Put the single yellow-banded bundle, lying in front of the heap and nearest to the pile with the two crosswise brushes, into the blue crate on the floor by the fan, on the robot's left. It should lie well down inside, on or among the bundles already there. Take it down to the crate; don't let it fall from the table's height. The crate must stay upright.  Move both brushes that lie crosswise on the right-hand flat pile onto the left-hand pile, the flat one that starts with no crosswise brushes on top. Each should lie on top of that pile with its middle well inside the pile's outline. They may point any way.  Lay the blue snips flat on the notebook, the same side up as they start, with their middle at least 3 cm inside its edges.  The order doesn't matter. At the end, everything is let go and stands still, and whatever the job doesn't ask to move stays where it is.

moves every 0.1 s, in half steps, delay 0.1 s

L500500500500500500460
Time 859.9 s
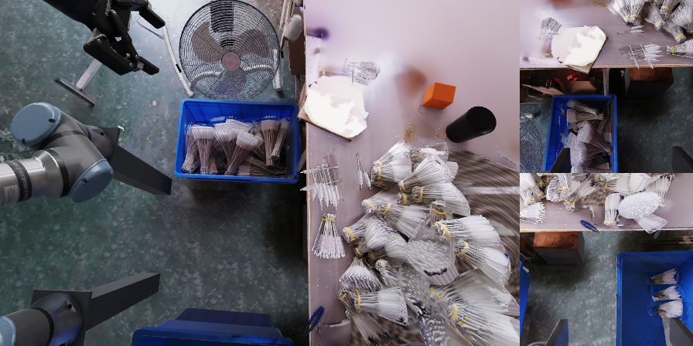C576 R452609179545589499497501400087 L459604331549587498497500400088

L500500500500500500460
L500500500500500500460
hold
L500500500500500500466
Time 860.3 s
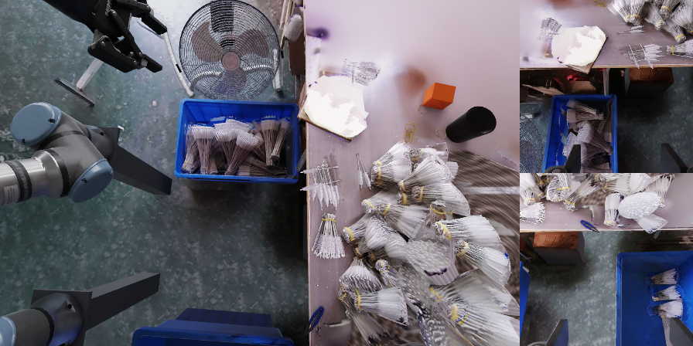C576 R452609179545589499497501400087 L459604331549587498497500400057

L500500500500500500482
L500500500500500500491
L500500500500500500491
L504498500500502500500
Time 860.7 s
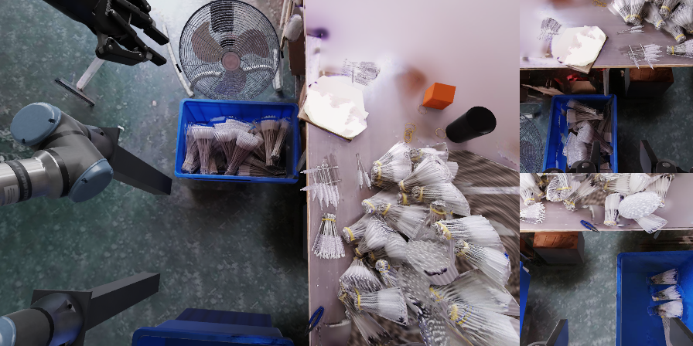C576 R452609179545589499497501400087 L459604331549587498497500400038

L514494500502508502500
L534490497504518504500
L558486494506532506500
L586484489510546510500
L615486480512558512500
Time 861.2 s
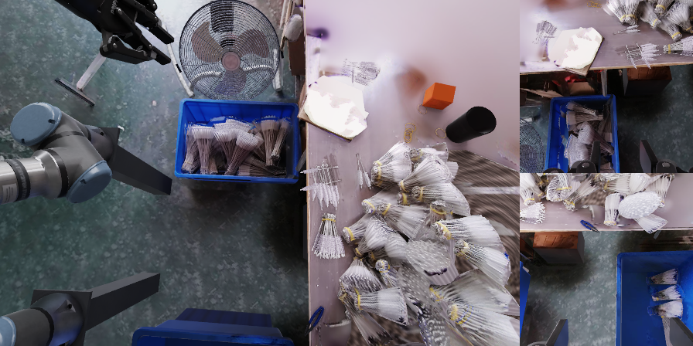C576 R452609179545589499497501400087 L464603331547588496488502401038

L647494467516570513500
L676506448518582513500
L704524426520592515500
L729548395522602515500
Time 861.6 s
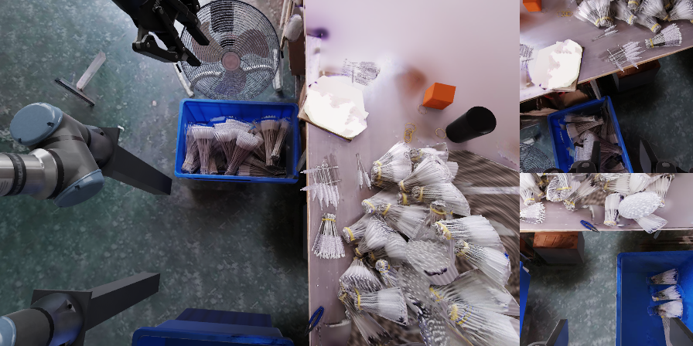C576 R452609179545589499497501400087 L481602327539591489459507409038

L681546408516580511500
L692570380518586511500
L699596346518592511500
L658584369514574510500
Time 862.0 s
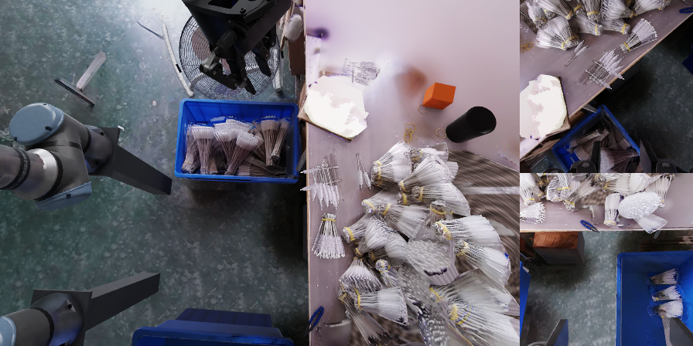C576 R452609179545589499497501400087 L505608315529594483428510431038

L673614328516584509500
L624590368512562506500
L636624324514574508500
L641660275516586507500
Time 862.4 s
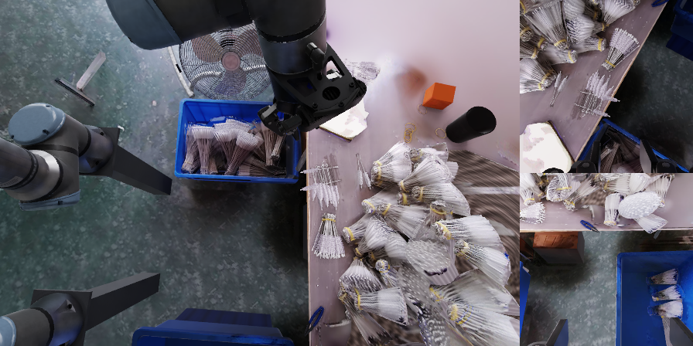C576 R452609179545589499497501400087 L524620297520596481410510457038

L612636308512570508500
L611670266514582508500
L574630322510560506500
L569664282512570506500
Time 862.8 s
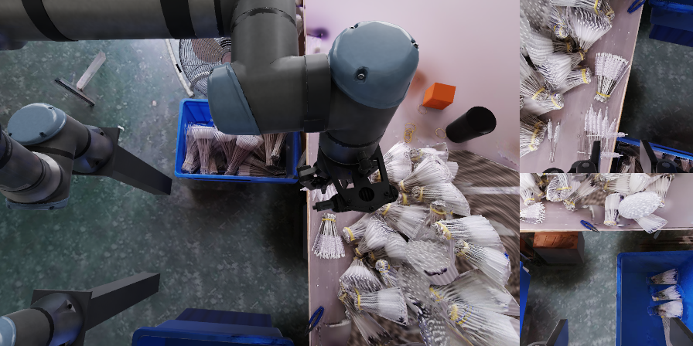C576 R452609179545589499497501400087 L539638272511598482401509489038

L547628332510552504500
L539664291512564506500
L525628339508550504500
L514662299510560506500
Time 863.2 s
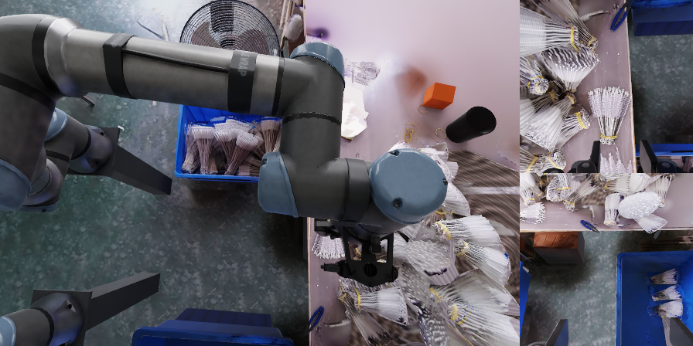C576 R452609179545589499497501400087 L545655249505599484401507514038

L499688274510568506500
L494656314508556504500
L480672301510558504500
L468672307510558504500
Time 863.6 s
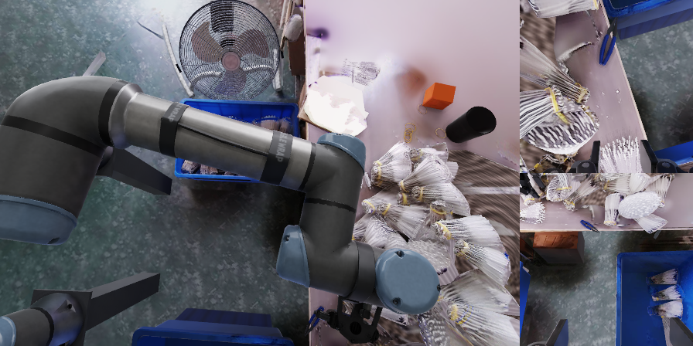C576 R452609179545589499497501400087 L545675226499599488407504538038

L471636351508544504500
L463632357506542504500
L464616379506536504500
L469594403504530502500
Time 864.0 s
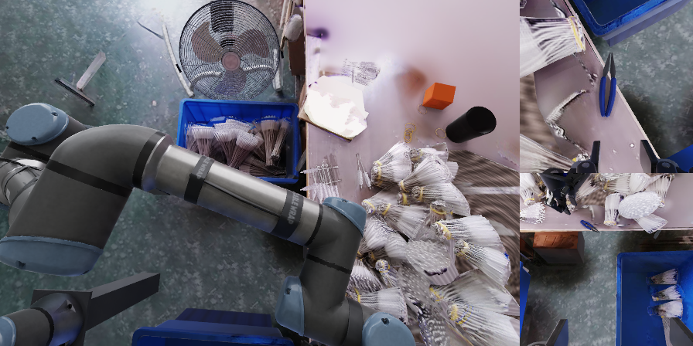C576 R452609179545589499497501400087 L541691207496600491416501555038

L476566433502520502500
L485542458502512500500
L491524478502506500500
L496512488
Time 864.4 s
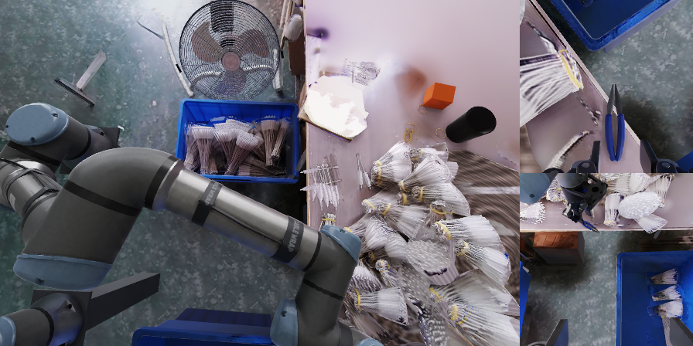C576 R452609179545589499497501400087 L539699199494600493421500561038

L498508494
L500504496
L500504498
hold
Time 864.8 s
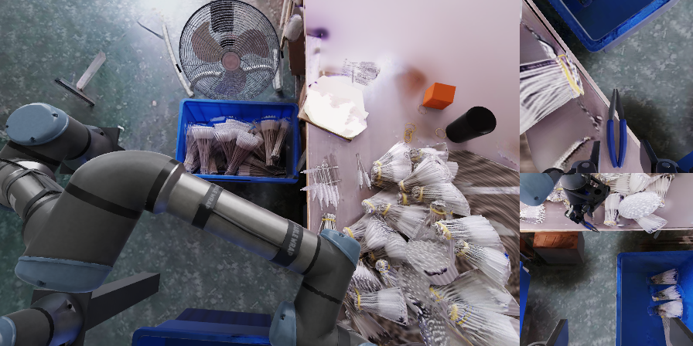C576 R452609179545589499497501400087 L538700198495600493421500562038

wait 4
L500508502
L502518504
L504528506
L506534508
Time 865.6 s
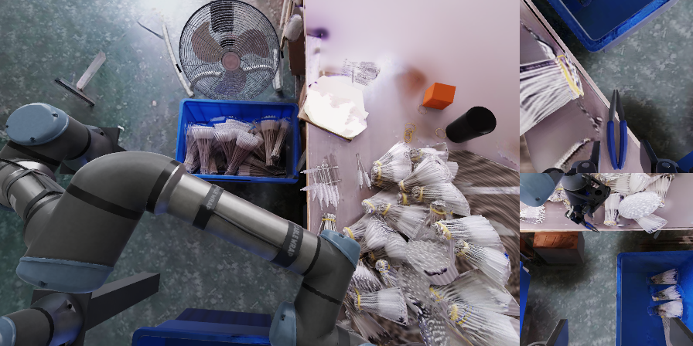C576 R452609179545589499497501400087 L538701198495600494422500562038

L506538508498498500500
L508540508
L504544506
L502546504
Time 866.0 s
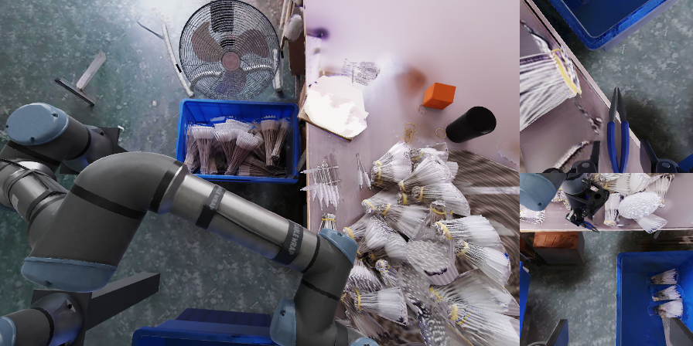C576 R452609179545589499497501400087 L539705199495600493421500562038

L502536502500498500462
L500526502500498500462
L502516502500498500462
L500508502
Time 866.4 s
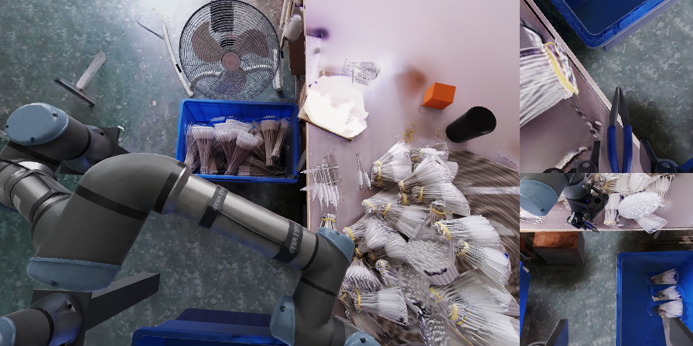C576 R452609179545589499497501400087 L539709199495600493421500561023

L500504502500498500477
L500504502500500500478
L500504502500500500478
L500504502
L500504502
L500504502
L500504502
L500492504
L500480504
L494472504
L486464504
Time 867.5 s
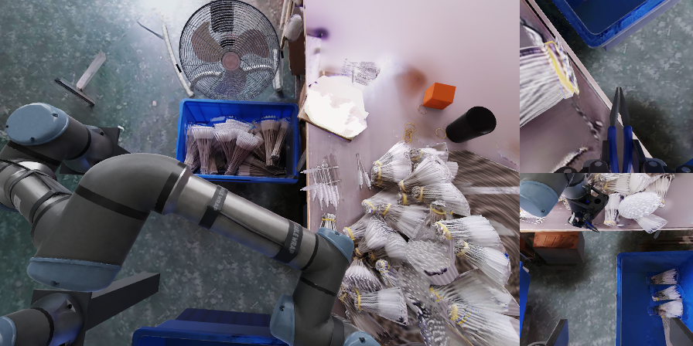C576 R452609179545589499497501400087 L539709199494600493421500561023

L482456503
L476456503
L474458501
L472458501
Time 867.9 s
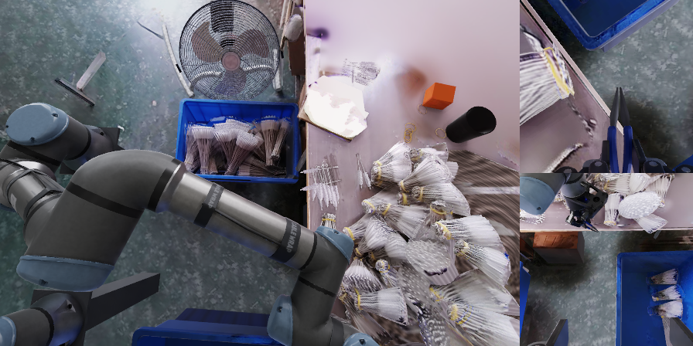C576 R452609179545589499497501400087 L537705200495600493421500561023

L472458501
L470458501
L470458501
L470458499
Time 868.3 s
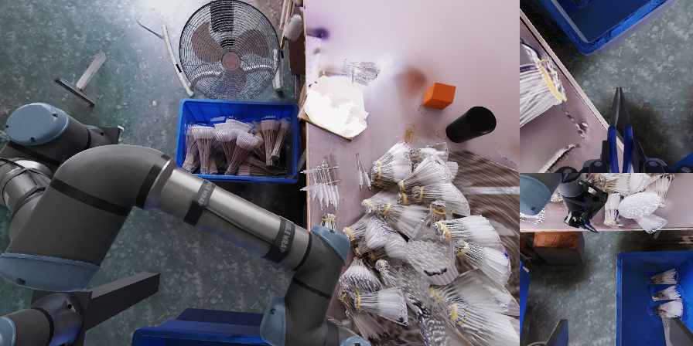C576 R452609179545589499497501400087 L533700200494600493421500561023

L470458499
L470458499
L470458499
L470458501
